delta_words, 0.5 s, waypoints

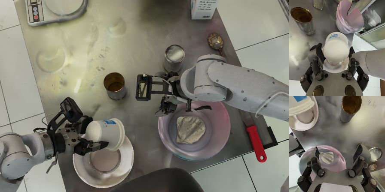R 41 1013 268, -50 87 4, 8 0 100, 113. L -133 1003 154, 80 52 30, 55 -43 -72, 79. Camera 1159, 0 97 26, 100 0 0

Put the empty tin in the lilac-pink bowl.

R left 82 down 1 away 48 cw 1 tipleft 4 L right 3 down 20 near 24 tipnear 1 cw 3 tipleft 18 close 41
